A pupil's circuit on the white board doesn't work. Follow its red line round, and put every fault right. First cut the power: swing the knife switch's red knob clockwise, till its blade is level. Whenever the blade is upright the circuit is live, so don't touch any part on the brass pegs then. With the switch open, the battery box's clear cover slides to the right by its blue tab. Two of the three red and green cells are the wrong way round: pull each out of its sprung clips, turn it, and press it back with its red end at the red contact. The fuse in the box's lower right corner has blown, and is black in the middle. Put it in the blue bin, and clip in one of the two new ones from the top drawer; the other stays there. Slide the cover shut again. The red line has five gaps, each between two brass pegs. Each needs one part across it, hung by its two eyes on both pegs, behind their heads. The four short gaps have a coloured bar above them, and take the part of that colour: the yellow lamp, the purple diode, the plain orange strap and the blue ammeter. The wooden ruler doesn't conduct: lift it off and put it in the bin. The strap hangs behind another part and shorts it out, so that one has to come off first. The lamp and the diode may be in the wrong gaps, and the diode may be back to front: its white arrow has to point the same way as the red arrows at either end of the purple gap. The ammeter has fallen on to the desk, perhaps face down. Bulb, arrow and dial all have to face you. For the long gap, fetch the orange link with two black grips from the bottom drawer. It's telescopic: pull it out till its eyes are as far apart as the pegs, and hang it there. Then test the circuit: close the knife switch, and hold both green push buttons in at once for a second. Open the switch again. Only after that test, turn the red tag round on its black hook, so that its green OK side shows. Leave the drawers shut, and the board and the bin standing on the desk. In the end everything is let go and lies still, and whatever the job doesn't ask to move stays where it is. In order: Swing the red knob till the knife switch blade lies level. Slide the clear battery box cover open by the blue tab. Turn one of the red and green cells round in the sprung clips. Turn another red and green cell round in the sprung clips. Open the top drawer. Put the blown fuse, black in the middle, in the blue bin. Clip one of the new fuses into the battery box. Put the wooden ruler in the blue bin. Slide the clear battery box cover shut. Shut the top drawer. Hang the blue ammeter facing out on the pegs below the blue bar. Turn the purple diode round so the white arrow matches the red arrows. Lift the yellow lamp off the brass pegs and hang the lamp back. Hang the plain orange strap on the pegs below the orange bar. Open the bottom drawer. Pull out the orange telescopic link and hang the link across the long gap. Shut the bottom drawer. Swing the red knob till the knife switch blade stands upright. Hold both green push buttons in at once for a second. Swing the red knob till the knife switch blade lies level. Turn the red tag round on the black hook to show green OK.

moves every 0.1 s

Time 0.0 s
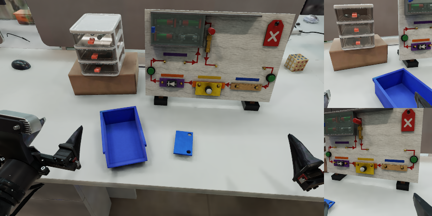C542 R567567314477496597597495523088 L445575321521504598598503479088

R493496512498502503460 L505497508499499495460
R485492524496504506460 L510494515497498490460
R484481530498506508460 L510486519499497486460
R487473532500508509475 L509479520501496485473
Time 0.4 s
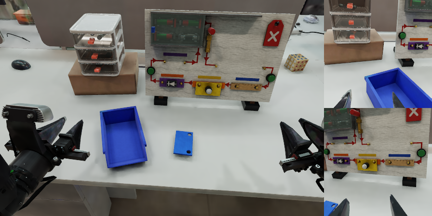C542 R561567323479504598598501520038 L449576326521510597598492479037

R486475532500507510487 L511480520501496484486
R485479531498507510500 L511482520500497484500
R484481531498507510500 L511483520500497484500
R484481532497507510500 L511484520499497485500
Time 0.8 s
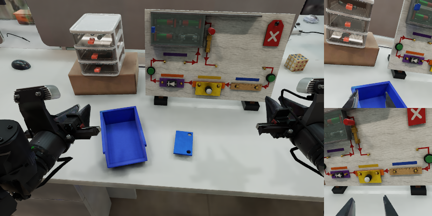C542 R555562336486508599599511513030 L454572333520511597595475483029

R483483531497507510500 L511485520499497485500
R483483531497507510500 L511485520499496485500
R483486531496506510500 L512486520498496485500
R484487531495506509500 L512487520498497485500
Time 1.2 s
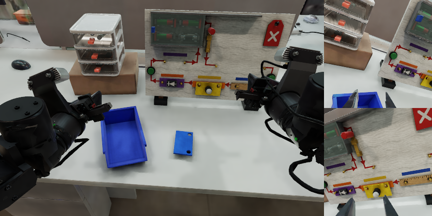C542 R548556349492511599597522505030 L460568340518512598590459489029

R483488530495506509500 L511488520498497485500
R483489530495507509500 L512488520498497485500
R483489530495507509500 L512487520498496485500
R483489530495507509500 L512489520497496485500
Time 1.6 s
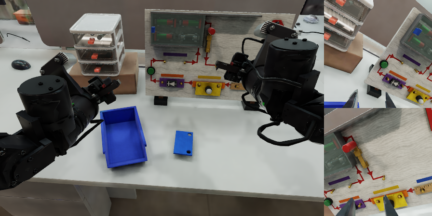C542 R541552361498517599595532496030 L465564348517514598582443494029

R483489530495507509500 L511491520497497485500
R483489529495507508500 L511492519497497486500
R484489529495507508500 L512491519497497486500
R484490530495508508500 L512491519497496486500
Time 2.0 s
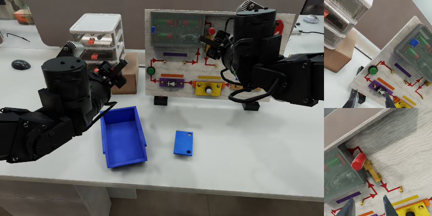C542 R534548374504523597590541487030 L470561355516515598571430500029

R484491530495508508500 L512491519497496486500
R490497532497506506500 L514491523496495484500
R496502534498504504500 L516489526495495481500
R501502522499502502500 L510493517497496487500
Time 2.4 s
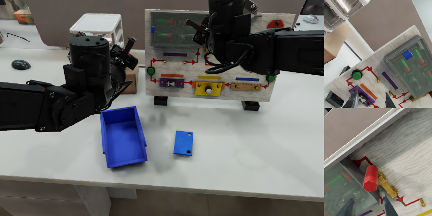C542 R531548386508527596587545480030 L476557364514518597556418507029

R502499508 L510493517497496487500
R500495501 L514491523496495484500
R499495500 L518487528496494480500
R499496500 L517488528495494479500
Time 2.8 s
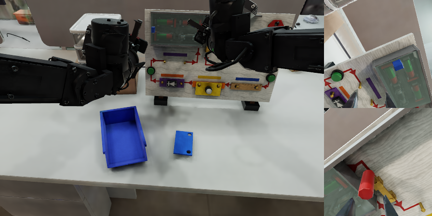C542 R531548387508527596587546479030 L482553373512521597538409515029

R499496500 L510494516496496487500
R500496500 L509495514497496489500
R500498500 L510494516497496488500
L511492517497496487500
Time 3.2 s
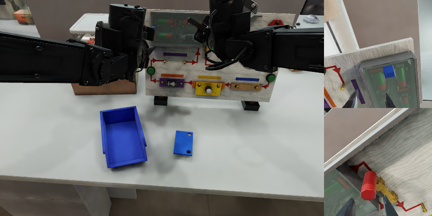C542 R531548388508527596586546480030 L486551379511523597524405520029

L505495510498497492500
L504496508499497494500
L505495508499497494500
L505494509499498494500
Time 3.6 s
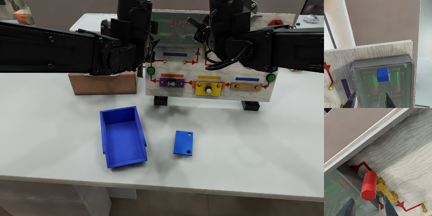C542 R531548388508527596586546480030 L488549383511525596514404523029

L504495507499498494500
L503496506499498495500
L503496506499498495500
L503496507499498496500
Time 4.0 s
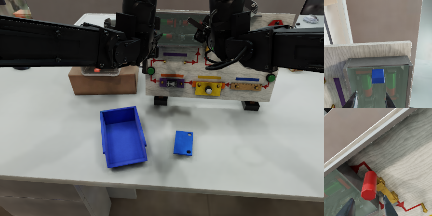C542 R531548388508527596586546480030 L490548386511526596507403525029

L503496506499498496500
L501497503
L500497501
L499497500
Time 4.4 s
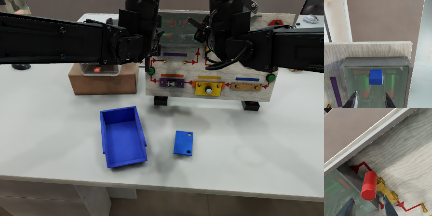C542 R531548388508527596586546480030 L491548387510527596504404526029

L499498500
L499497500
L500497500
L500498500
hold
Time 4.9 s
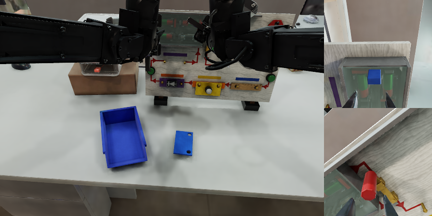C542 R531548388508527596586546480030 L491548387510526596504404526029

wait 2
R500500509
R500501519
R506505515500500503500
R513510507499501504500
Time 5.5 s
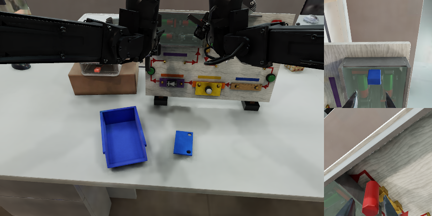C542 R533548392509527596585548479030 L491548387510526596504404526029

R517509502500502509500
R520506500501502512500
R525512500501504515500
R526517499500505517500
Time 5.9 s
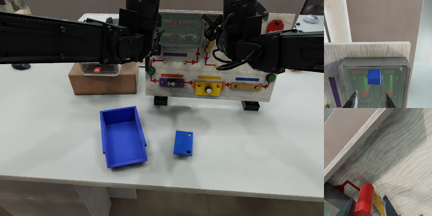C542 R540550392507525596575562478030 L491548387510526596504404526029

R523522498500505518500
R518524496500504517500
R510518497500503512500
R505514497500502510500
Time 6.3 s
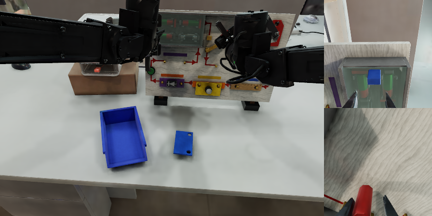C542 R546557390508526596561575475030 L491548387510526596504404526029

R504513497500502509500
R504515496499501508500
R503514497499501507500
R502511497499500505500
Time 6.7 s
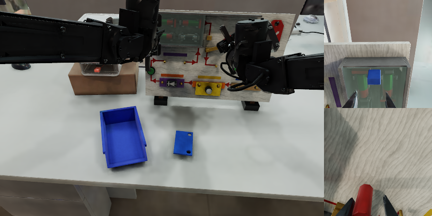C542 R547560389508526596553581474030 L491548387510526596504404526029

R501510498500500505500
R501512497499500505500
R501512497499501505500
R501511498499501504500
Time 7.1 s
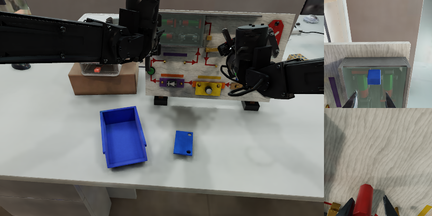C542 R548562388508525596548584474030 L491548387510526596504404526029

R501508499
R502506499
R502506499
R502506500
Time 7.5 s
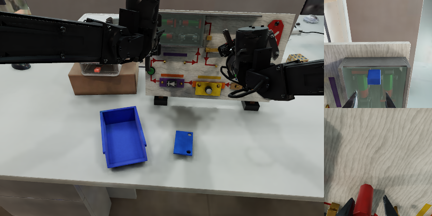C542 R548563388508525596546585474030 L491548387510526596504404526029

R501505500
R500504500
R500504500
R501503500
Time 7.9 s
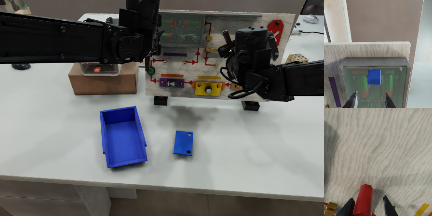C542 R548564388508526596546585474030 L491548387510526596504404526029

hold
hold
hold
R498496490 L498500507
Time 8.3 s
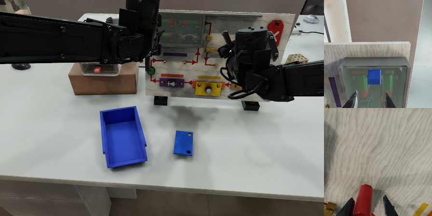C542 R548564388508526596546585473030 L491548387510526596504404526029

R497491481 L497501514501499500500
R503488471500499500500 L499503516
R509487466 L500504516
R510488471501498501500 L501502512
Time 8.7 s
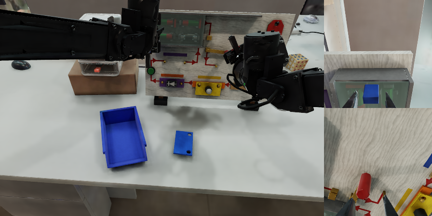C542 R550563377508528596547584472030 L490549393508526596503403525029

R513490473501497502500 L501501506
R518492472501496502500 L501501502
R519492474501496502500
R518492474501495501500 L501499500500501501479
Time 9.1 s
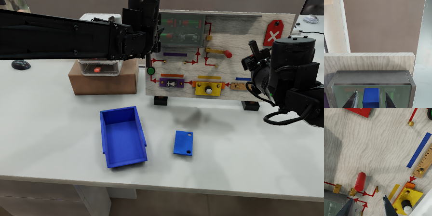C542 R557561366504528596546585473030 L490549394508526596503403525024

R518493472501494501500 L501499500500501501479
R517493475501495501500 L501500500500501501489
R508494486501497501500 L515499500500501500492
R500496496 L530499499500501500492
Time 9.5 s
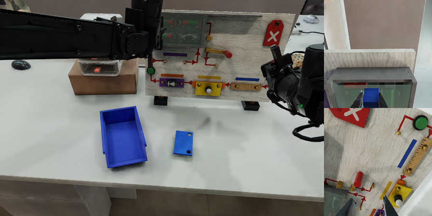C542 R563560359501528596546585475030 L493549394508526596504403526016

R497497499 L529499499500501500492
R497496500 L528499499
R498496500 L533499498
R498496500 L527499499
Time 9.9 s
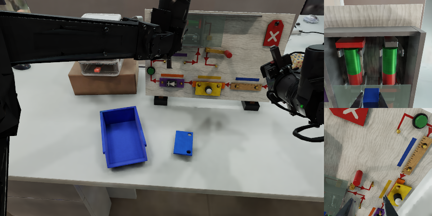C542 R562560359500528596546585475030 L505549393509526596504403526016

R498496500 L527499499
R499496500 L531499498
R499497500 L526499499
R499498500 L522499499
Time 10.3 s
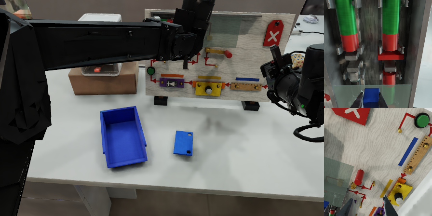C542 R562560359500528596546585475030 L516549392509526596505403526016

L521499499
L518499500
L515499500
L512499500
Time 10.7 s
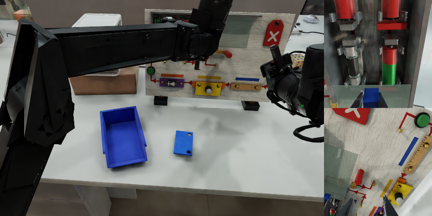C542 R562560359499528596546585476030 L523549391509526596505403526016

L509499500
L508499500
L507499500
L507499499
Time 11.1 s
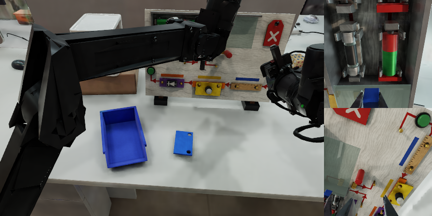C542 R562560359499528596546585476030 L526549391509526596505403526016

L507499499
L506499500
L503499501
hold
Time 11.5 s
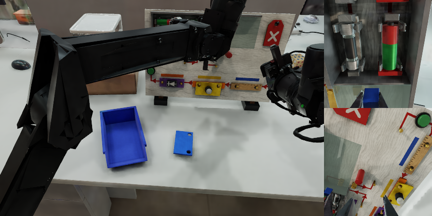C542 R562560359499528596546585476030 L528549391508526596505403526016

hold
hold
L501499500500500499514
L501499500500500499506
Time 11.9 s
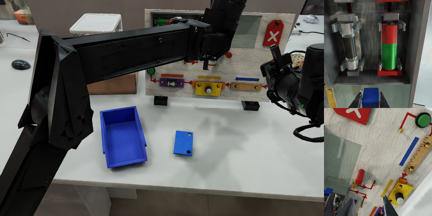C542 R562560359499528596546585476030 L528549391509526596505403526019

hold
hold
hold
hold
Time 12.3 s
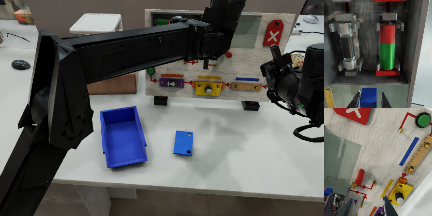C542 R562560359499528596546585476030 L528548391509526596504403525022

hold
L489495495
L480491491
L478484491
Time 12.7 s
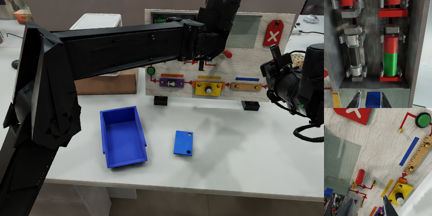C542 R562560359499528596546585476030 L524548390508527596505404527022

L485486494
L491492502
L493496507
L492496508
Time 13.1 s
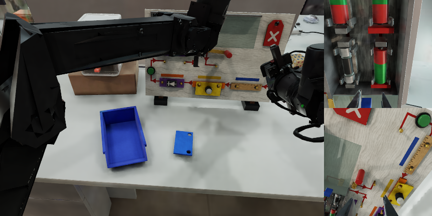C542 R562560359499528596546585476030 L520546390508526596504404526022

L492495508
L494496507
L496497506
L497500505
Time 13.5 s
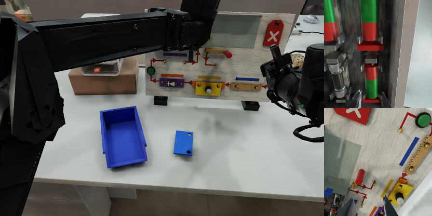C542 R562560359499528596546585476030 L517544393508525596503403525022

L496501506
L497500504
L499500502
hold
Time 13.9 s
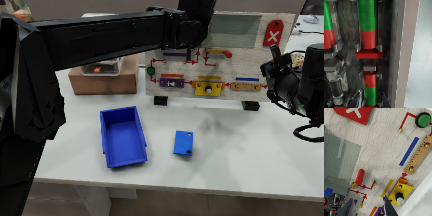C542 R562560359499528596546585476030 L516544395508526596503403525022

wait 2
L501502503
L502503507500501502500
L501503507
L500503506
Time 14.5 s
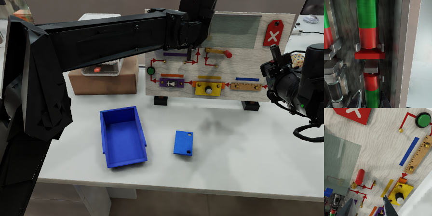C542 R562560359499528596546585476030 L517545397509526596504403525022

L499501507
L500501507
L500503507
L500502504
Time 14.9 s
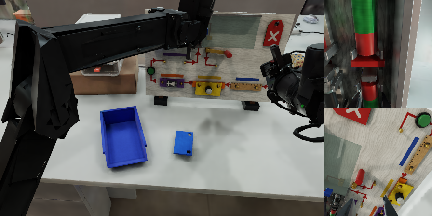C542 R562560359499528596546585476030 L517546399509526596505403525022

L500501502
L500499500500501500486
L500500500500501500486
L500500500500500500492
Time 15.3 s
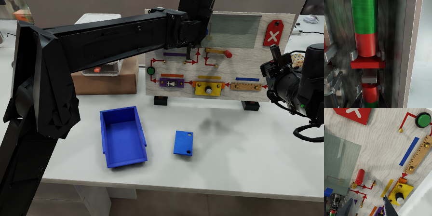C542 R562560359499528596546585476030 L517546399509526596505403526015

L500500500500500500493
L499500500500500500493
hold
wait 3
L500498495
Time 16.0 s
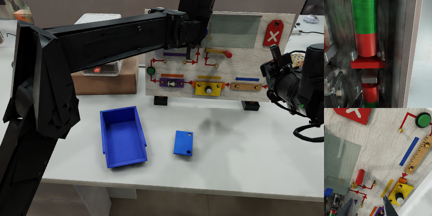C542 R562560359499528596546585476030 L517546399509526596505403525015

L500497489
L499496485
L500496484
L500495487
